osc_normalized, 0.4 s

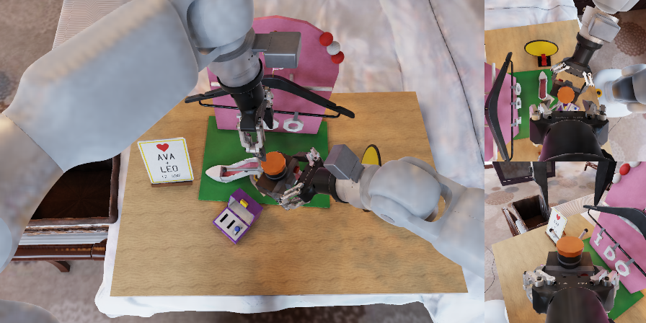R 455 2 373, 30 61 -73, 92 -40 4, 96. L 467 35 502, -9 -26 -96, -100 7 7, 74. Camera 167 26 1077, 40 8 -91, 14 -99 -2

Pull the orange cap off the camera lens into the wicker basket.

[0.000, 0.000, 0.000, 0.000, 0.000, 0.000, -0.63, -0.023, -0.046, -0.192, 0.042, -0.063, -0.012, -0.46]
